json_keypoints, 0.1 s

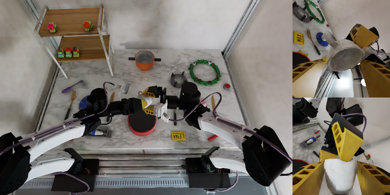R 224 -9 250, 11 99 -8, 51 1 86, 61. L 213 -1 238, 22 -96 -14, -41 -23 88, 76. Camera -109 -6 850, 50 -1 -86, -1 -100 1
{"right": {"points": [210.8, -128.3, 259.4, 203.0, -9.7, 215.5, 244.2, -8.9, 285.3]}, "left": {"points": [186.0, 114.6, 255.3, 192.7, -12.1, 280.5, 232.6, 9.7, 195.6]}}

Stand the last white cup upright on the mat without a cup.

{"right": {"points": [210.7, -129.0, 259.4, 203.0, -10.5, 218.0, 241.2, -9.3, 282.9]}, "left": {"points": [191.2, 111.9, 265.5, 198.0, -14.3, 293.9, 240.2, 6.4, 208.6]}}
